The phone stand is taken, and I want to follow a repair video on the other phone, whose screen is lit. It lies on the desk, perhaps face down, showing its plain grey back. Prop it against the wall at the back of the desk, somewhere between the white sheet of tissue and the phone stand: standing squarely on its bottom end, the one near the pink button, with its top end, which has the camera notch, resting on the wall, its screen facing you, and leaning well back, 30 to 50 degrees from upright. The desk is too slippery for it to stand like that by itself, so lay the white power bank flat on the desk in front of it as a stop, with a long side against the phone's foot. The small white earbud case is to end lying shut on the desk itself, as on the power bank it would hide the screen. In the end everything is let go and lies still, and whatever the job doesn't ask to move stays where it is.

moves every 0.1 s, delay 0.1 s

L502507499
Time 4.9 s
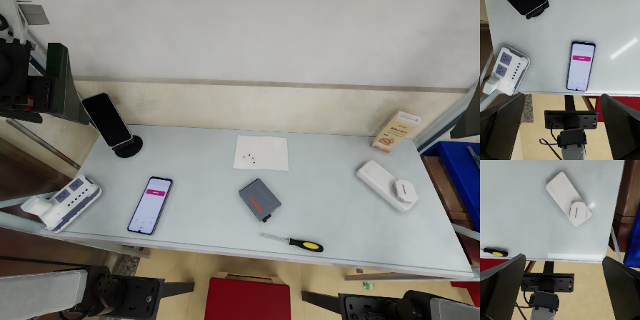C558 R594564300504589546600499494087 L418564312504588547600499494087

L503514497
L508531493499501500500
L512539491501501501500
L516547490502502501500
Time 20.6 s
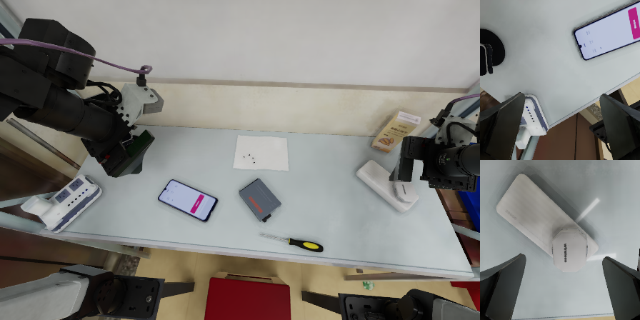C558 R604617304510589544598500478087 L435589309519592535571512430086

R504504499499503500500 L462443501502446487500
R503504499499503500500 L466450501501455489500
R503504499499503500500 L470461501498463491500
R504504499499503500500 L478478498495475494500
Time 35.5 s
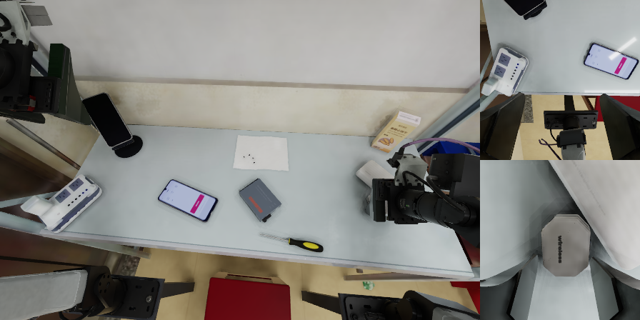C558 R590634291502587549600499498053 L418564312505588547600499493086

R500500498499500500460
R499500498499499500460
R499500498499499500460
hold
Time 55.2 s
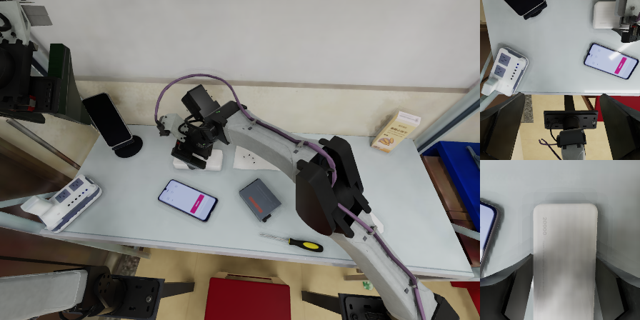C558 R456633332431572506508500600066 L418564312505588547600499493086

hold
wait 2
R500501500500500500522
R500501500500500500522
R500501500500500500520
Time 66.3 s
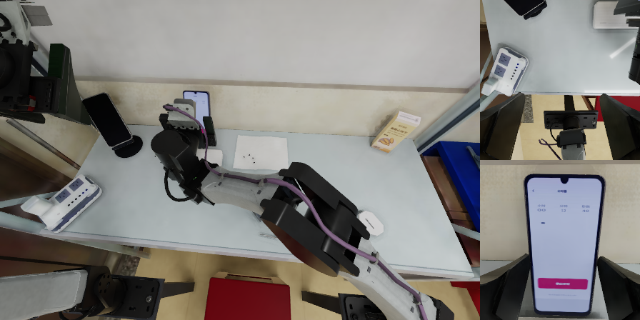C558 R465607350507499600600503493076 L418564312505588547600499493086

R496478503504500504490
R496478503504500504490
R496478503504500504490
R496478503504500504490
R496478503504500504490
R496480503504500504490
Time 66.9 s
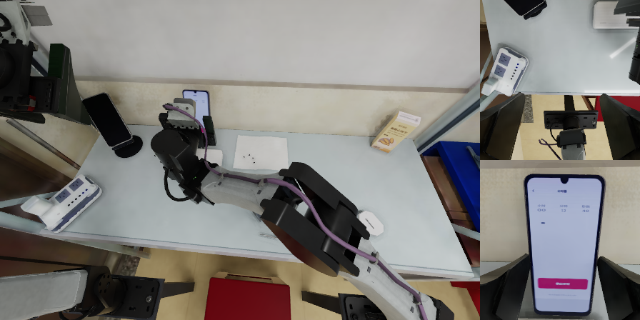C558 R465605350507499600600504493076 L418564312505588547600499493086

R498486502503500503490
R499493501
R500497500
R500498500
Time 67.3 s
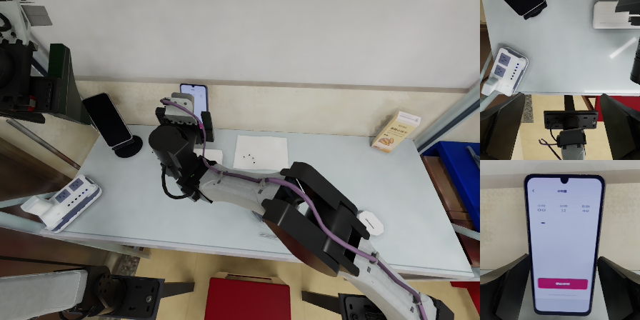C558 R464602351507496600600507493076 L418564312505588547600499493086

R500498500
R500498500
R500498500
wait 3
R499502500
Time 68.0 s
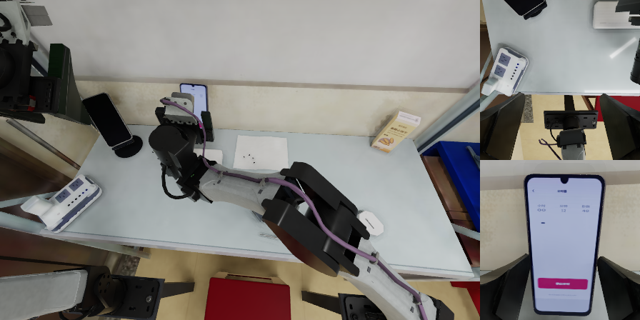C558 R464601351507496600599507493076 L418564312505588547600499493086

R499505500499500499490
R498507500
R498510500499501498490
R498512500498501497490
R497513499498500497490
R497512499498500497490
R497512499498500497490
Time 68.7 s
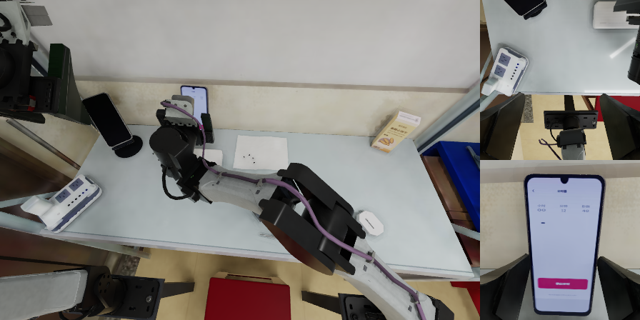C558 R464604351508496600599506492076 L418564312505588547600499493086

R497512499498500497490
R497514498498500496490
R496514498498500496490
R496513498498500496490
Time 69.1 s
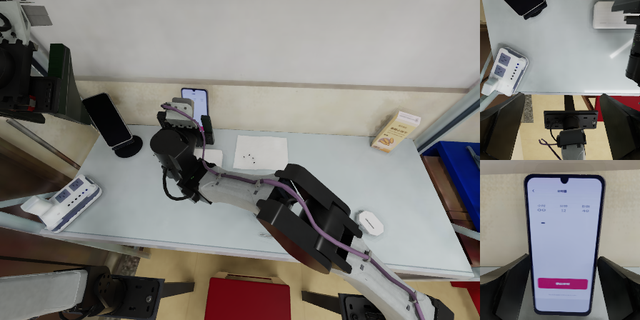C558 R464606351508497600600505492076 L418564312505588547600499493086

R495512499498500497490
R495512500499500497490
R495511500499500497490
R495513499498500496490
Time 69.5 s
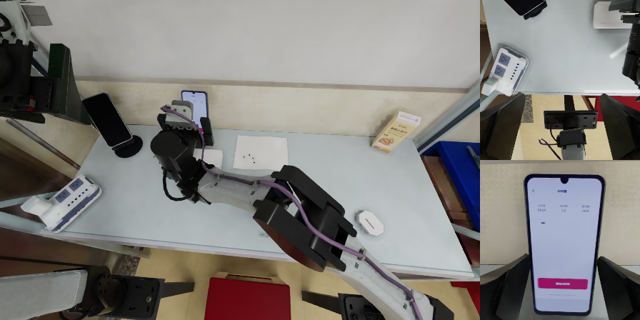C558 R463608352509497600600504492076 L418564312505588547600499493086

R495513499498500496490
R495511499499500497490
R496512499498500496490
R496514499498500496490
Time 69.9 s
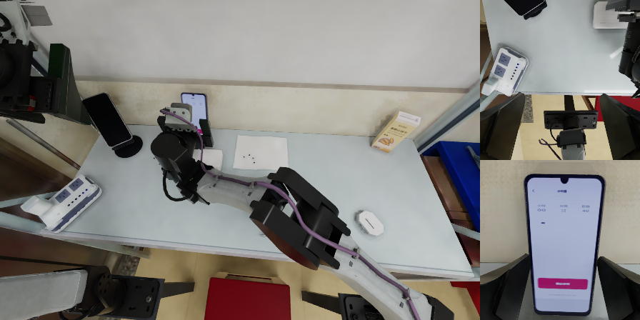C558 R462611352509497600600503491076 L418564312505588547600499493086

R496513499498499496490
R497514498498499496490
R497514497498499496490
R497514497498499497490
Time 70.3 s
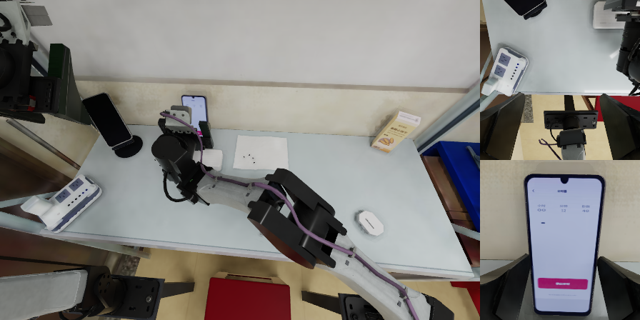C558 R462613352509497600600501491076 L418564312505588547600499493086

R498515497498499497490
R498516497498499497490
R498515497498499497490
R498517496497499497490
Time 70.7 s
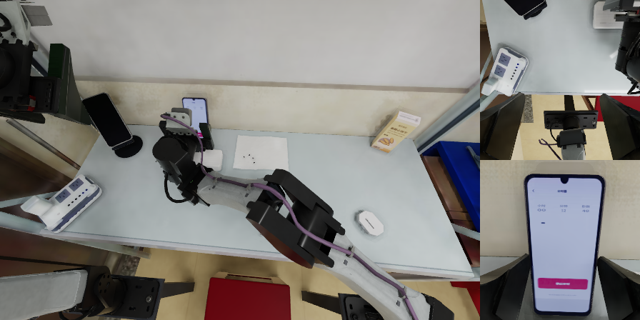C558 R462615352509498600600500491076 L418564312505588547600499493086

R498518496497499497490
R498518496497499497490
R499520496497499496490
R499522496497499496490
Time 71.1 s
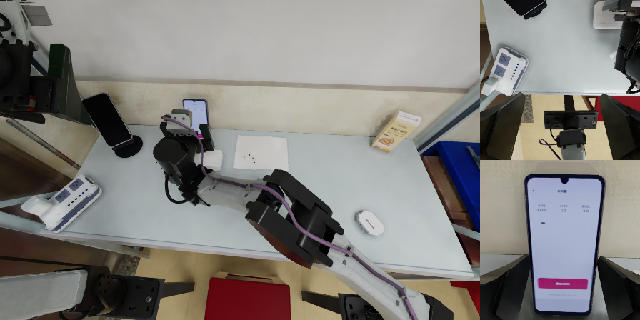C558 R462616352509498600600499491076 L418564312505588547600499493086

R499521496497499496490
R499524496497499496490
R500527496496499495490
R500528496496499495490
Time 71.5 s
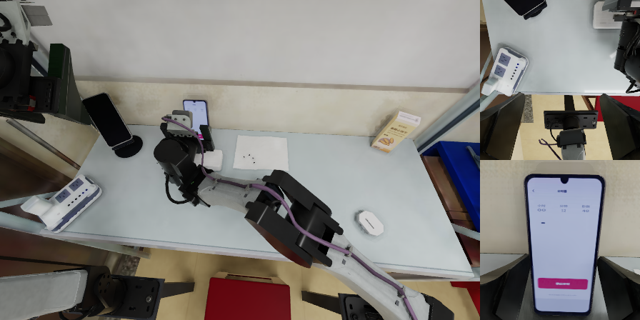C558 R462617352509498600600499491076 L418564312505588547600499493086

R500531495495499494490
R500534495495499493490
R500536495495499492490
R500536495494499492490
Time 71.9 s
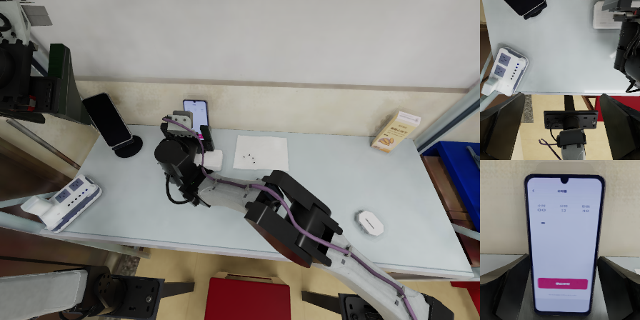C558 R462617352509497600600501491076 L418564312505588547600499493086

R500535495494499492490
R501535495494499491490
R500500500500500500490
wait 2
R499502499
R499502499500500500514
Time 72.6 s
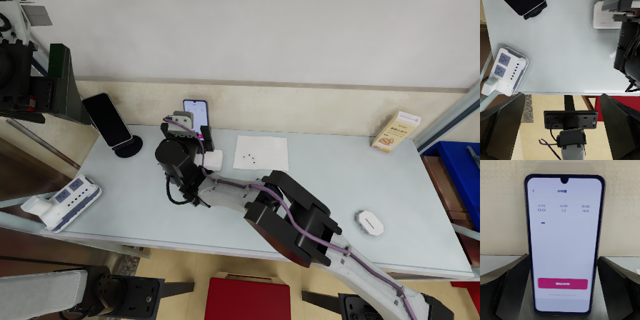C558 R462617353509497600600501491076 L418564312505588547600499493086

R499502499500500500512
R499502499500500500511
R500505499
R500508499498500497500
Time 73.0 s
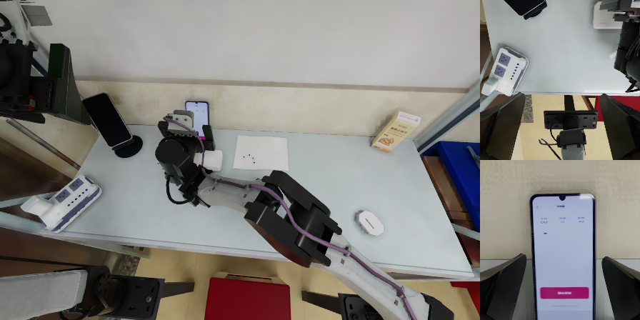C558 R462615353509495599599505491086 L418564312505588547600499493086

R500508499498500496500
R500508499498500497500
R500509498498500497500
R500509498498500497500
R501510496497500496500
R501510494496501496500
R500503489497501496500
R500496484497501497500
R497487466497500497500
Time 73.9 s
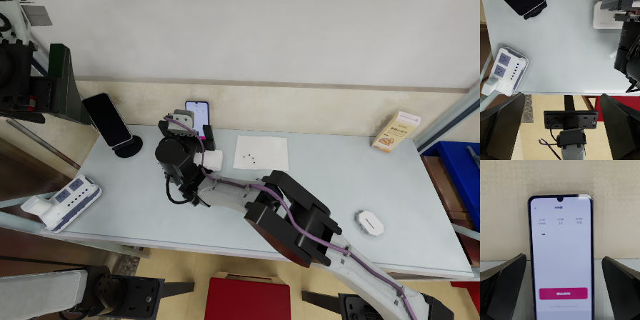C558 R463615352511495599599505489086 L418564312505588547600499493086

R494477448498500497500
R493464441
R492454443
R498461459
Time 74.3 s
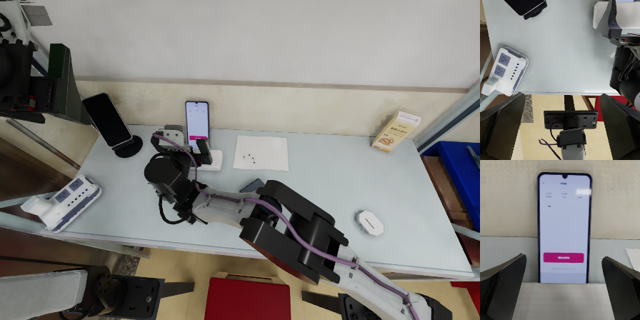C558 R460614338509497600600500491086 L418564312505588547600499493086

R505472474
R509485488
R511492496498502497500
R508492497498501497500
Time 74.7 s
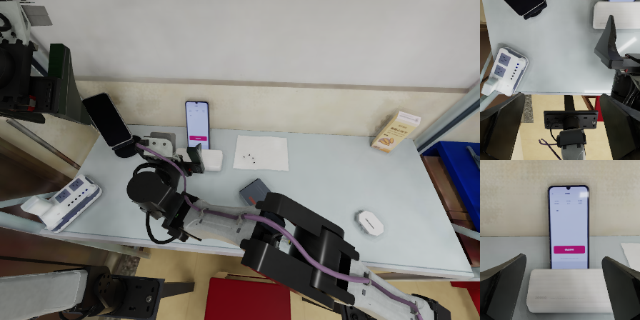C558 R458608330510496599599504491086 L418564312505588547600499493086

R506491497
R506489497
R506489497
R505489497
R505489497
R505489497
R505489497
R505489497
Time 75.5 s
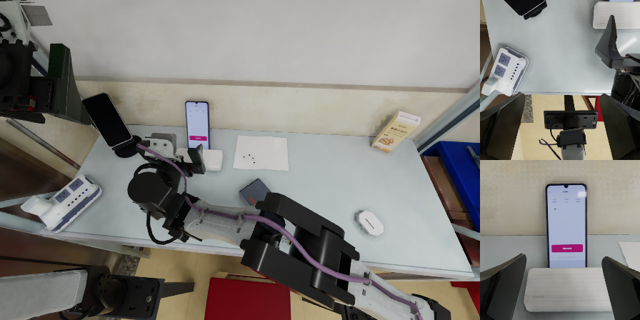C558 R458608330510496599599503490086 L418564312505588547600499493086

R504491498
R502495499
R501502499
R501507499
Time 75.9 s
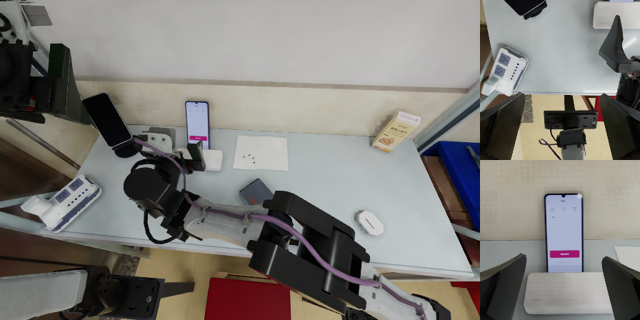C558 R459603329510496599599503490086 L418564312505588547600499493086

R501508499
R501507499
R500506499
R500505500
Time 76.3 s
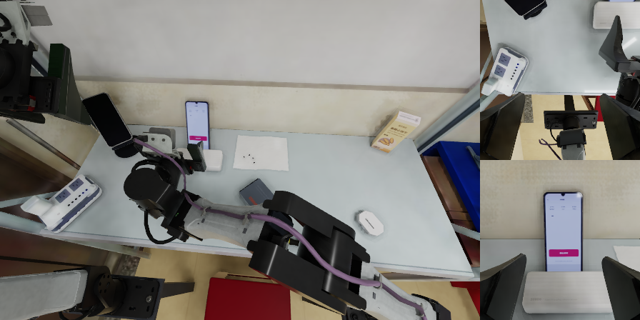C558 R459604329510496599599502490086 L418564312505588547600499493086

R500505500
R500505499
R500505500
R500505500
R500505500
R500505500
R500505499
R500505500
R500504500
R500504500
R500504500
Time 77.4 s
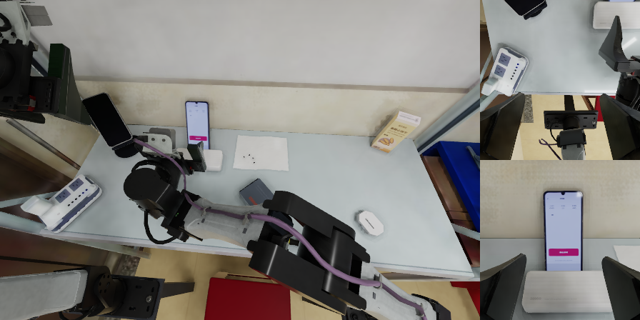C558 R459604329510497599599502490086 L418564312505588547600499493086

R500504500
R500504500
R500503500
R500503500
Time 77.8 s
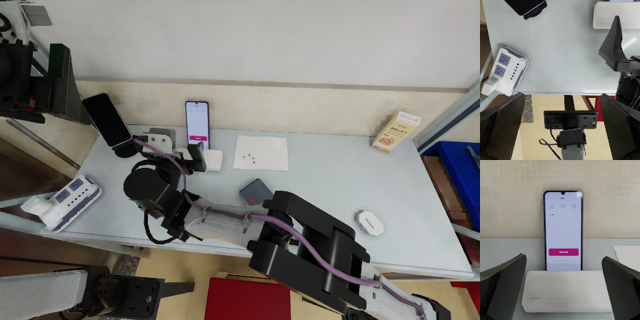C558 R459604329510497599599502490086 L418564312505588547600499493086

R500503499
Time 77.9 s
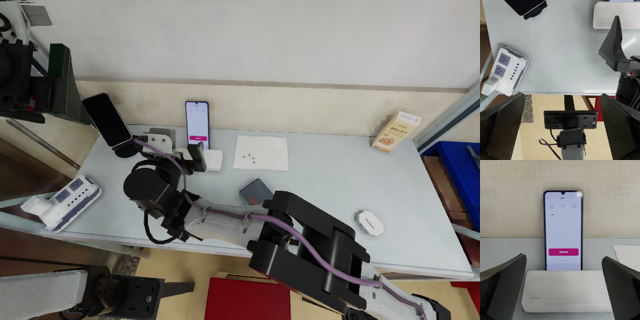C558 R459604329510497599599502490086 L418564312505588547600499493086

done
